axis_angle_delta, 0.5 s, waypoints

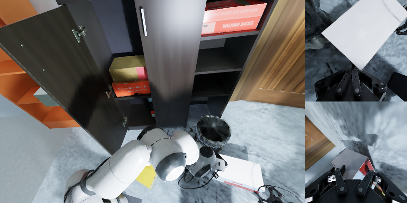R 323 -542 130, 77 45 -46, -64 47 -61, 73. L 350 -242 152, -2 -28 -96, -78 -60 19, 0. Camera 48 2 1218, 64 25 -73, 24 -96 -12

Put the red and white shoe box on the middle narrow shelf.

right position: 0.1 5.5 9.3; rotation: 0.25 0.06 0.97 8.9
left position: -0.4 -3.6 11.3; rotation: -0.75 -0.34 0.56 6.9; gripper: 0.0
